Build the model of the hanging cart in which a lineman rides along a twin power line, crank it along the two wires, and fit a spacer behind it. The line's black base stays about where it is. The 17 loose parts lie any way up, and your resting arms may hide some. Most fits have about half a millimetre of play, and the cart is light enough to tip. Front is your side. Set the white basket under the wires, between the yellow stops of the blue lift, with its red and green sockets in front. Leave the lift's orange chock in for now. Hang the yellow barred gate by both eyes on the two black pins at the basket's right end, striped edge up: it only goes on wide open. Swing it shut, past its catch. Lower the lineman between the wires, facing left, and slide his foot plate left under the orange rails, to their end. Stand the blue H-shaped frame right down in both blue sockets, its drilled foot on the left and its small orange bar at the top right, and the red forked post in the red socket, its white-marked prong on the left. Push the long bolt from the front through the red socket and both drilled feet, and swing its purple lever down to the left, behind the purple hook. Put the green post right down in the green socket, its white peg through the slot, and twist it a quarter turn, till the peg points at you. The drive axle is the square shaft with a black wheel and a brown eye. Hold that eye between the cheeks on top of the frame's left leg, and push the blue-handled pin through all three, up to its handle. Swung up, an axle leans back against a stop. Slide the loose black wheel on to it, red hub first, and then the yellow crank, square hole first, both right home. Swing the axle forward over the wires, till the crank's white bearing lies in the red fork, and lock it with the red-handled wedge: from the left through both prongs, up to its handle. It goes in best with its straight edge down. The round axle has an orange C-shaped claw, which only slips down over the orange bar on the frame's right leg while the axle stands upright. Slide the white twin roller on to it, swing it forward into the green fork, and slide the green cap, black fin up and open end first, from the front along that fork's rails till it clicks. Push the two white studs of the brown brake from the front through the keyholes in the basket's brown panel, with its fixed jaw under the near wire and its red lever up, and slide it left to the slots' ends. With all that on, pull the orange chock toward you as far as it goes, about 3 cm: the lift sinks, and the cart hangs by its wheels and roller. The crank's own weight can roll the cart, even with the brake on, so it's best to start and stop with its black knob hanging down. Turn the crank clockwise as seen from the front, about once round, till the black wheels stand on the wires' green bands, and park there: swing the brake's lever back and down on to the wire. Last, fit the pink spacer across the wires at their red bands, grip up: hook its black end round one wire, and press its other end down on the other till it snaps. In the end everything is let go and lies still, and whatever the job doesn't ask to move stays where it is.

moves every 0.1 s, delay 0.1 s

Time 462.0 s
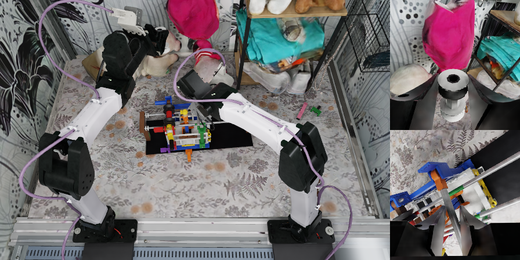C561 R500703381502577564584534457020 L472651422543490590588482456040

R511473527517506480509
R508471530518502480500
R506471531519500483500
R506474531519500484500
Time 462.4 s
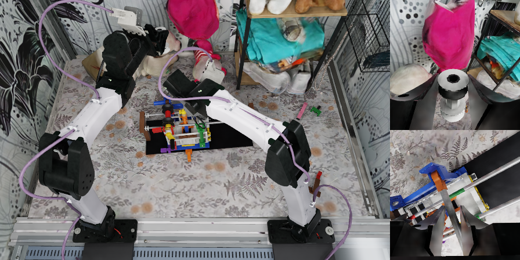C561 R500701383513573567590520460021 L472651422543490590588482456040

R506478526517501488500
R504483519513501491500
R507487514510502492500
R508489510508502493500
